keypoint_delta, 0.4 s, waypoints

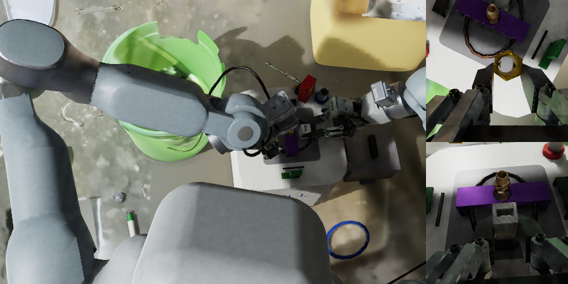R 216 1178 429, -76 65 -6, -8 0 100, 22. L 130 1119 377, 28 94 18, 53 1 -85, 26. Camera 1450, 0 95 32, 100 0 0

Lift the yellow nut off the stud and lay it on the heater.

R500500500498500522502500478 L469505493490499490532499452
